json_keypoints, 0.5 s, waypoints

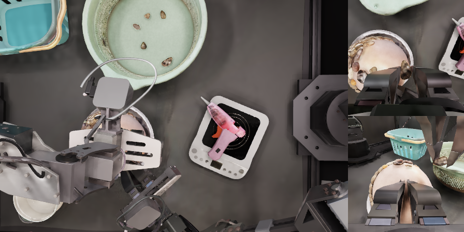R -86 20 141, 72 66 -22, 68 -74 0, 2. L -35 -9 185, 14 -5 -99, -9 -100 4, 15. Camera 22 -132 689, -3 8 -100, 0 -100 -8
{"right": {"points": [-171.9, -59.4, 166.9, -93.0, 27.7, 140.6, -78.1, 11.6, 140.6]}, "left": {"points": [-52.1, -3.0, 303.2, -36.9, -26.9, 185.2, -33.8, 8.2, 183.8]}}

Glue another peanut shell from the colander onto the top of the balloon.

{"right": {"points": [-171.9, -59.5, 167.2, -93.0, 27.8, 141.0, -78.1, 11.5, 141.0]}, "left": {"points": [-84.0, 56.5, 288.7, -64.7, 40.4, 170.4, -71.4, 68.5, 169.0]}}
